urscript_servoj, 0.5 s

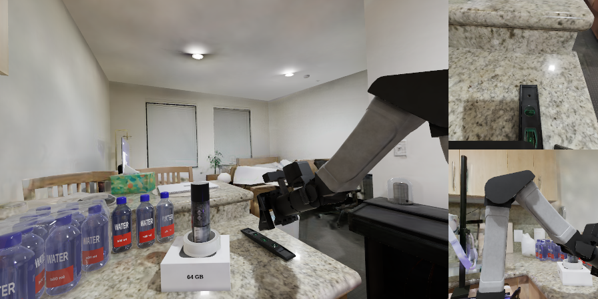R joints -27 95 47 21 -11 -6, 413 -175 80, 87 -22 -45, -24 -97 0, 67. Camera 108 322 323, 71 -70 2, -70 -71 -3
servoj([-0.4666, 1.6634, 0.8275, 0.3630, -0.1995, -0.0976])
rq_move(24)

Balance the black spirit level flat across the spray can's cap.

servoj([-0.4908, 1.6901, 0.8422, 0.3648, -0.2071, -0.0994])
rq_move(25)
